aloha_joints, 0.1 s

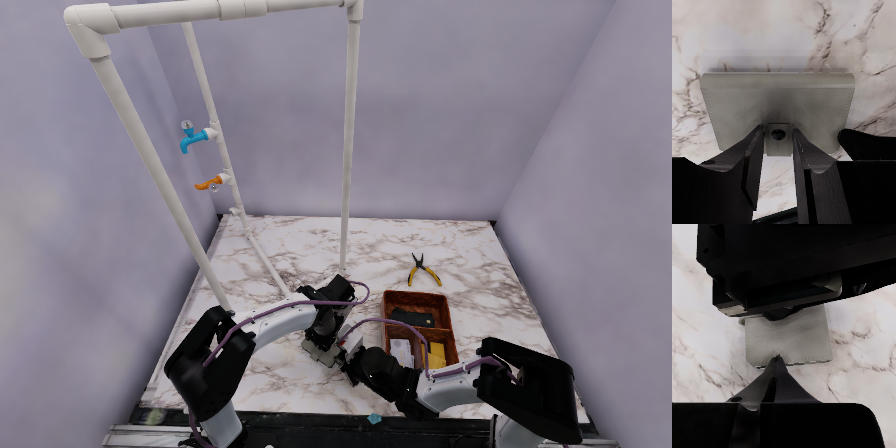R joints 66 100 31 45 14 4, 199 60 36, 57 71 -41, 78 -62 1, 0. L joints -40 97 61 -40 -1 -7, 239 103 35, 20 -13 -97, -56 -83 0, 19. Camera -85 68 834, 71 0 -71, 2 -100 1
[-0.706, 1.701, 1.071, -0.692, -0.022, -0.114, 0.22, 1.156, 1.752, 0.539, 0.790, 0.241, 0.073, 0.00]

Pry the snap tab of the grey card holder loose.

[-0.708, 1.702, 1.071, -0.692, -0.024, -0.119, 0.00, 1.153, 1.788, 0.564, 0.846, 0.236, 0.073, 0.00]
